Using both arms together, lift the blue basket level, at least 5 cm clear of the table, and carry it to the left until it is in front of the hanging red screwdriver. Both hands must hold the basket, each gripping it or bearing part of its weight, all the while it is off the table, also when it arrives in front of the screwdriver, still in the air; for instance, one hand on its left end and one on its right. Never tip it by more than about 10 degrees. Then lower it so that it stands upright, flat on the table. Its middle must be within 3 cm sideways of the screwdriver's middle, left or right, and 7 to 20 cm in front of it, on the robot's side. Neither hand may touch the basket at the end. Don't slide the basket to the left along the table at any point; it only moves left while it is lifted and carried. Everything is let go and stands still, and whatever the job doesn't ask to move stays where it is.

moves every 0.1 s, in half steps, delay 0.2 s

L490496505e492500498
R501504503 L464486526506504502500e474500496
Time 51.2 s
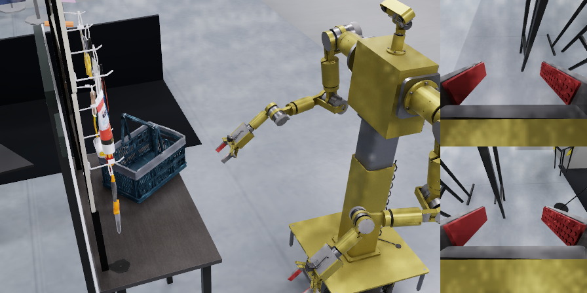C535 R496873762429567479470499595084e630816809 L565877560432569477467500594084e699816601 E500534

R501506503 L428470548509510505500e448498491
R501504503 L394448568510514508500e423494485
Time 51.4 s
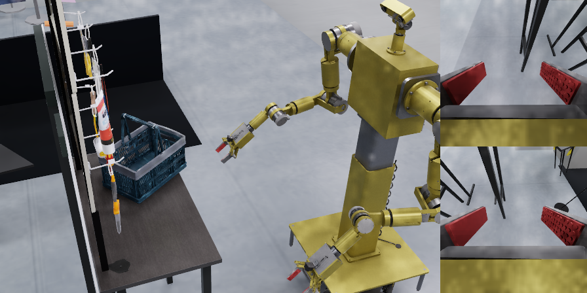C535 R496873761429567479470499595084e630816809 L563876561431569477467498594084e698816600 E500534

L370424588514518509500e401486480
L353398601513522511500e383476478
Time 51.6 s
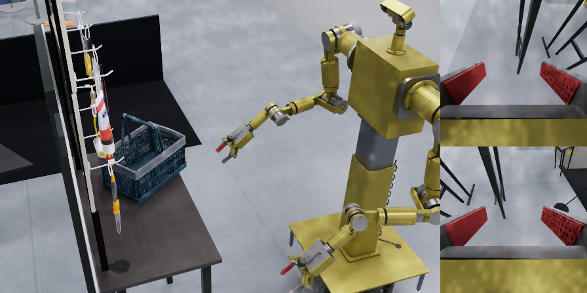C535 R496873761429567478470499595084e630816809 L554872566429568482471494596084e691815599 E500534

L349378615511526510500e373462477
L354360625508530509500e365446475
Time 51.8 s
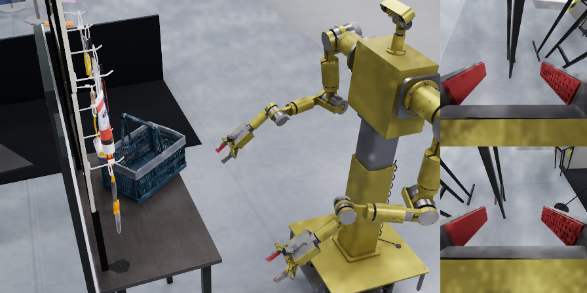C535 R496873761429567478470499595084e630816809 L536861579425566494480487597084e677812596 E500534

L367344631503532509500e365430475
L384332630499534508500e368414478
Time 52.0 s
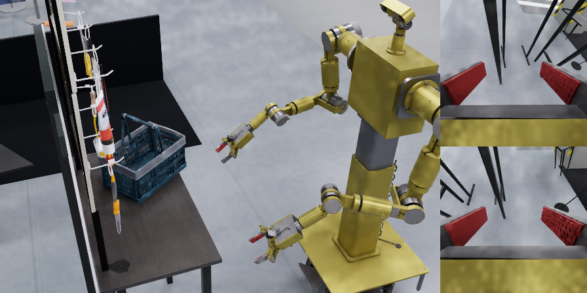C535 R496873761429567478470499595084e630816809 L524850588423564502488483598084e666809593 E500534

L403326628496534505500e374398480
L428332617492532504500e387390484
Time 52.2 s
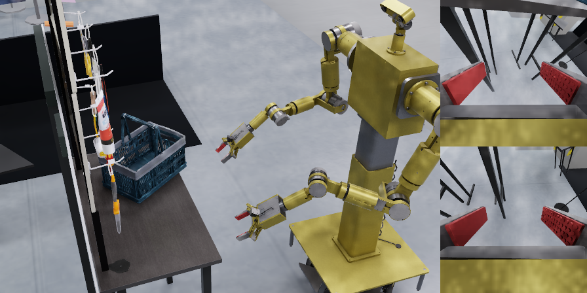C535 R496873761429567478470499595084e630816809 L507829606423562514504482598084e648798590 E500534

L446336607488530504500e403384489
L466352590486526504500e420386493
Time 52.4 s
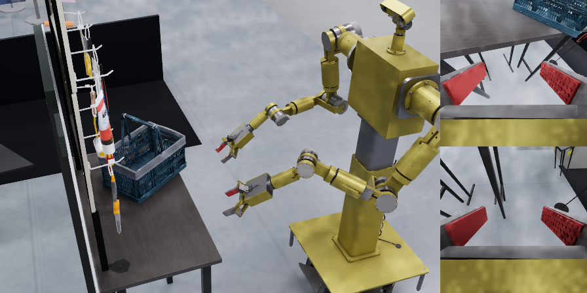C535 R496873761429567478470499595084e630816809 L501816616424561521513483598084e639789588 E500534

L481370576485524501500e436390496
L491390560485520501500e449400500
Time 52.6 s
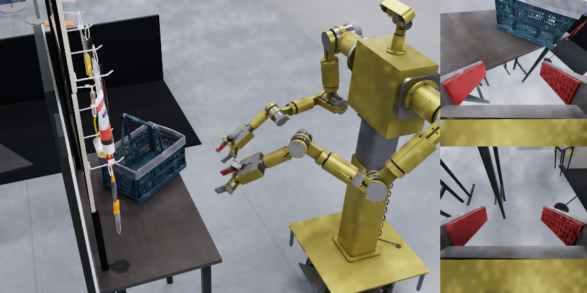C535 R496873761429567478470499595084e630816809 L496799626426562526523488597084e629777587 E500534

L498412546487514502500e466418501
L502436532489510501500e476438503
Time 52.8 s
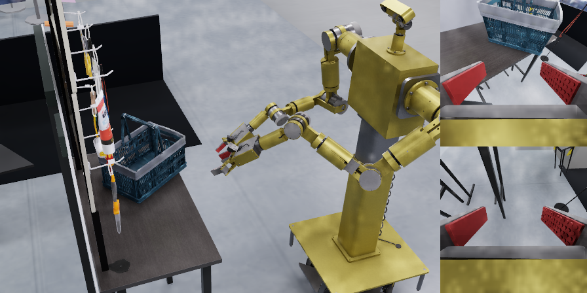C535 R496873761429567479470499595084e630816809 L494786633428563528531493595084e623766587 E500534

L502464520494506500500e486464504
L503488511e495488503
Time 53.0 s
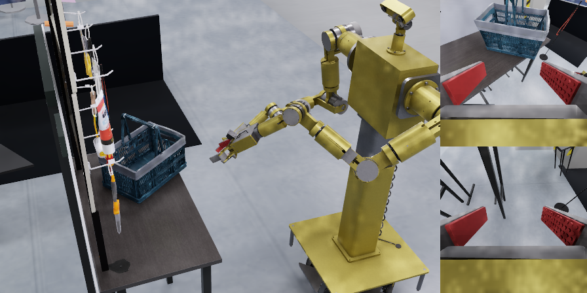C535 R496873761429567479470499595084e630816809 L494776638429564529536498593084e619756587 E500534

L502500507
L502502507
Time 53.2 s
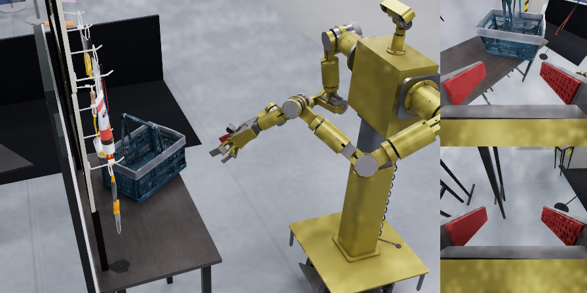C535 R496873761429567479470499595084e630816809 L494773638429564529536499593084e618754587 E500534

L502504507
L502504507
L504502506
L503502505
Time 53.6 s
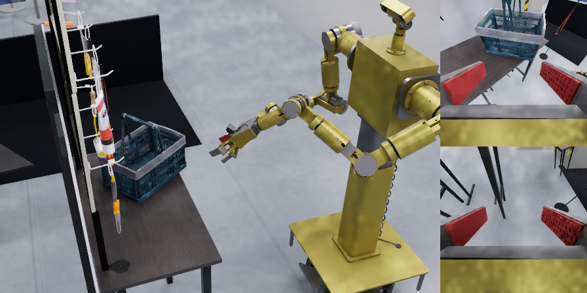C535 R496873761429567479470499595084e630816809 L494774638429564529536499593084e618754587 E500534

hold
hold
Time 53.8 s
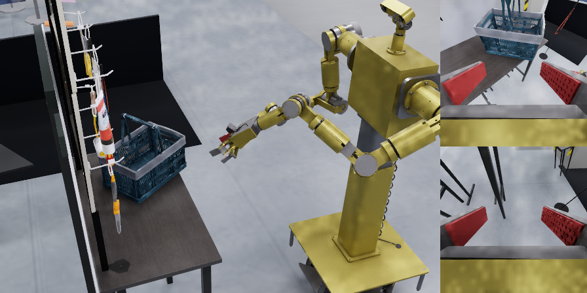C535 R496873761429567479470499595084e630816809 L494774639429564529537499593084e618754587 E500534

R500500494e497500497
R498498474495502496500e485500489
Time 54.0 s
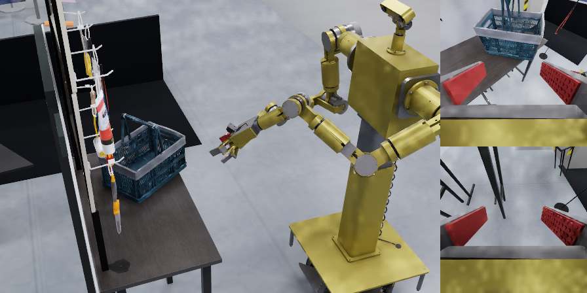C535 R496873761429567479470499595084e630816809 L494774639429564529537499593084e618754587 E500534

R497494451490504491500e471500478
R496488427490504486500e456498469
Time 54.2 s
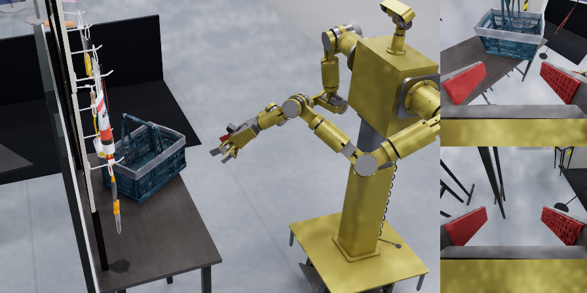C535 R496873761430568479471500596084e629816809 L494774639429564529537499593084e618754587 E500534

R495480406486506485500e444496459
R498468390487508483500e436492452
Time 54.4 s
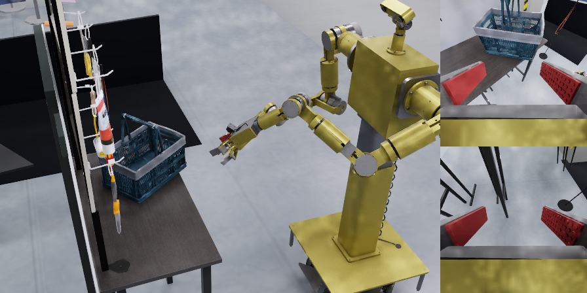C535 R496873755432570477473504596084e626816806 L494774639429564529537499593084e618754587 E500534

R503456381487506481500e426484444
R503440375489506482500e419476438
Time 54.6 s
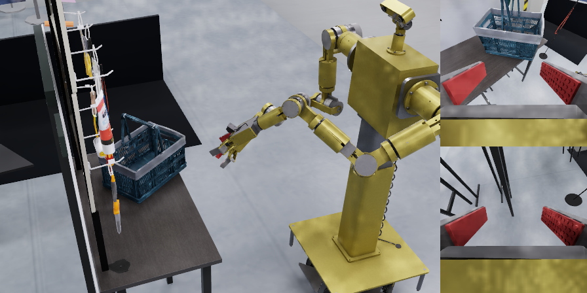C535 R496870744437573476476511596084e620815801 L494774639429564529537499593084e618754587 E500534

R508428379494508481500e413466432
R514412385497508484500e412456429
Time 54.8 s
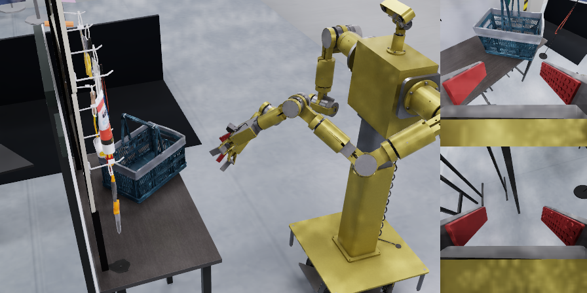C535 R497864728443578474482519597084e609812793 L494774639429564529537499593084e618754587 E500534

R518398399502510488500e414446428
R520390414507512492500e417434427
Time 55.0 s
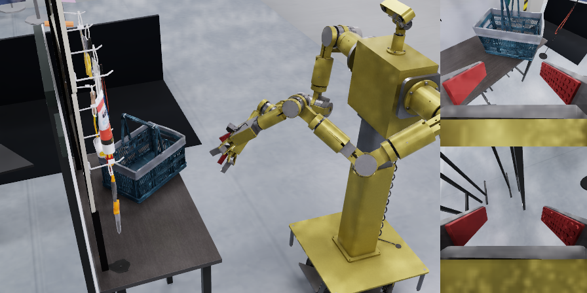C535 R499858719447581475486521597084e602809788 L494774639429564529537499593084e618754587 E500534

R520378433509514497500e421426426
R520370452512516502500e429418428
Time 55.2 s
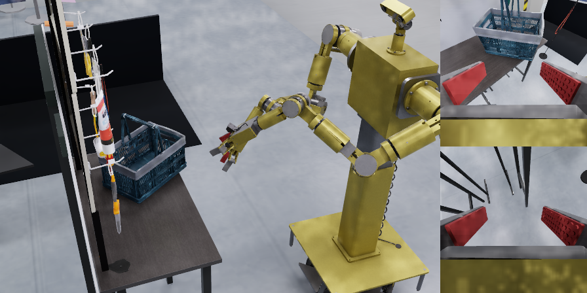C535 R502848709450584479492520598084e593803780 L494774639429564529537499593084e618754587 E500534

R517364474516520507500e436412433
R516360490517522514500e445408436
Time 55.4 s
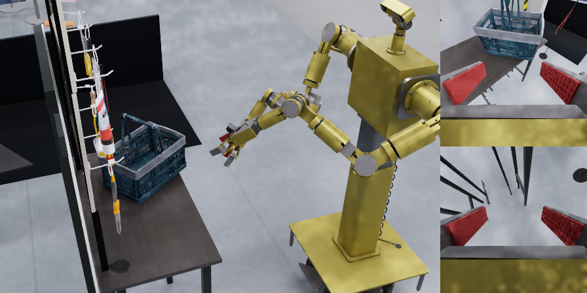C535 R504835703451586486498516599084e585794772 L494774639429564529537499593084e618754587 E500534

R516360503515524518500e457410444
R513360517516526522500e464410448
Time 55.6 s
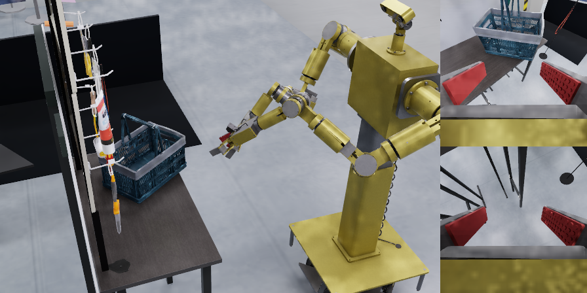C535 R507817702446584498509508599084e577783764 L494774639429564529537499593084e618754587 E500534

R515366520513524523500e475416454
R515374524511522525500e483424463
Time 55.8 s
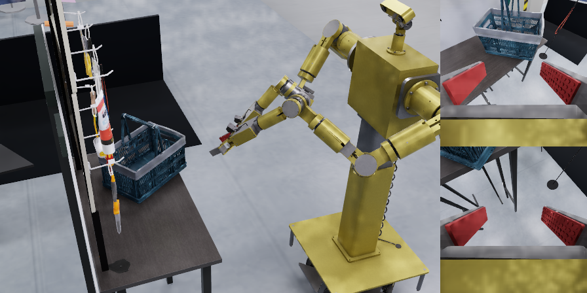C535 R509806703442581507517504599084e574775759 L494774639429564529537499593084e618754587 E500534

R517390525509520524500e489434469
R514412521506516519500e493448475
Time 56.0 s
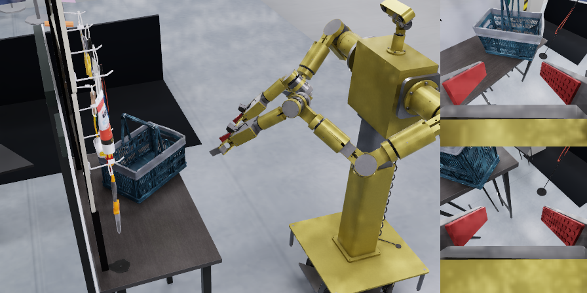C535 R510792706436575517526501597084e571767755 L494774639429564529537499593084e618754587 E500534

R511436516504512514500e497462482
R508464509501508509500e499478489
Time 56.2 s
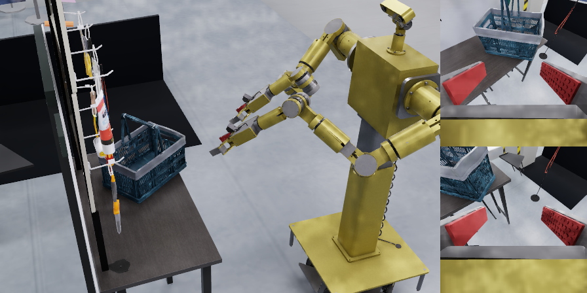C535 R512779710431568525534500594084e570759751 L494774639429564529537499593084e618754587 E500534

R502486501e499492496
hold
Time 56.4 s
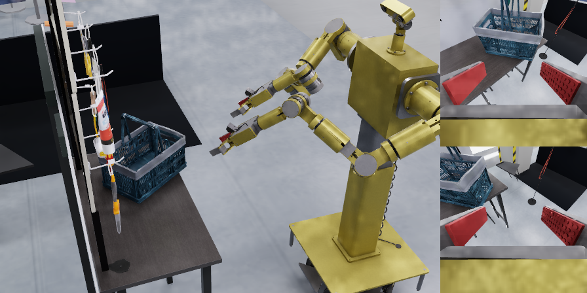C535 R513775711430566527537500593084e570757750 L494774639429564529537499593084e618754587 E500534

hold
hold
